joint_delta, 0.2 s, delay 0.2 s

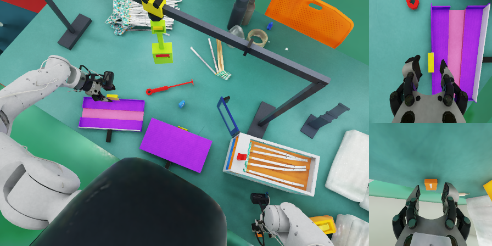R joints 36 -27 -78 -117 3 17 56, 177 -389 22, -29 -16 -94, 50 -86 -1, 58. L joints 80 -11 -58 -75 65 -56 12, 327 472 52, 24 -51 -83, -89 -46 3, 46. Camera 198 -7 982, 20 12 -97, 52 -85 0

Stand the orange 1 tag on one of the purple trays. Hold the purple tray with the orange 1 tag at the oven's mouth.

R483493508507503502496442 L447488575516511526522455
